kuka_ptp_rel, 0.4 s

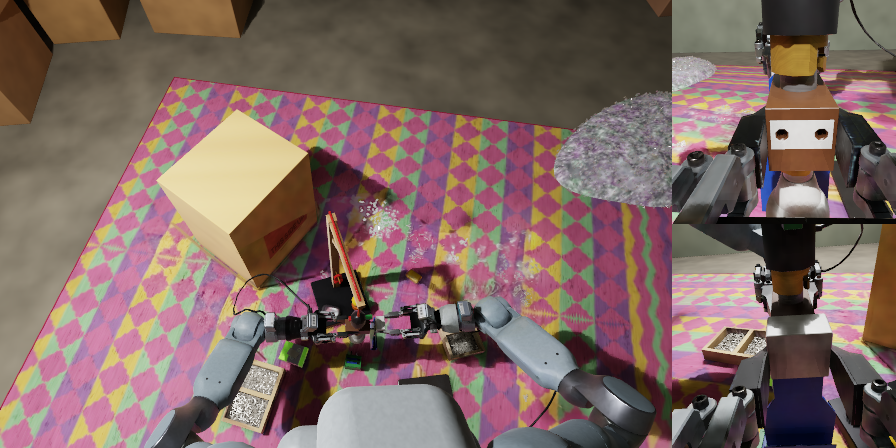R joints -37 37 -31 79 45 25 -58, 368 -67 285, 1 98 -22, 100 -2 -1, 38. L joints 49 -56 8 -67 -39 -28 73, 367 10 280, -1 -100 0, -100 1 0, 34. Camera 42 43 1476, 48 0 -88, -3 -100 -2

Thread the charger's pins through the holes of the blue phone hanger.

R: PTP_REL {A1 0.01, A2 0.28, A3 -0.08, A4 0.26, A5 -0.34, A6 -0.31, A7 0.50}
R: GRIP(0.0)
L: PTP_REL {A1 0.00, A2 0.00, A3 -0.03, A4 0.01, A5 0.00, A6 0.04, A7 -0.08}
L: GRIP(0.6)
